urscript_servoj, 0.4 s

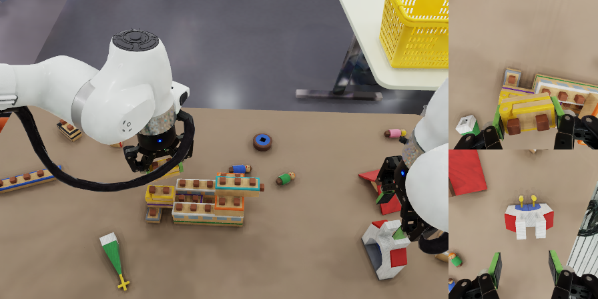R joints 25 -35 -12 -151 -7 117 99, 351 -324 171, -1 1 -100, -98 -19 0, 68. L joints -19 5 -12 -121 2 127 -52, 482 123 104, 0 1 -100, 36 -93 -1, 64. Camera 12 -32 778, 62 3 -78, 4 -100 0
servoj([0.4430, -0.6044, -0.2013, -2.6343, -0.1193, 2.0463, 1.7310]) # right
rq_move(57) # right
servoj([-0.3247, 0.0957, -0.2140, -2.1053, 0.0411, 2.2217, -0.9126]) # left
rq_move(69) # left

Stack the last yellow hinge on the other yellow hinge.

servoj([0.4187, -0.6367, -0.2209, -2.6763, -0.1423, 2.0585, 1.7005]) # right
rq_move(55) # right
servoj([-0.3191, 0.0186, -0.2249, -2.1718, 0.0139, 2.2092, -0.6174]) # left
rq_move(187) # left
